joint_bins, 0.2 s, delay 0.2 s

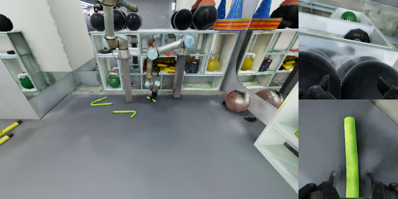R joints 175 17 68 -5 101 50, -46 23 -3, 22 15 -96, 56 -83 0, 56. L joints 109 -115 106 -110 -100 18, 373 590 1046, 49 0 -87, 1 100 1, 88. Camera -1538 341 971, 83 -15 -54, -18 -98 -1

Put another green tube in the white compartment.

128 128 128 128 128 127 40 128 128 128 128 128 128 255
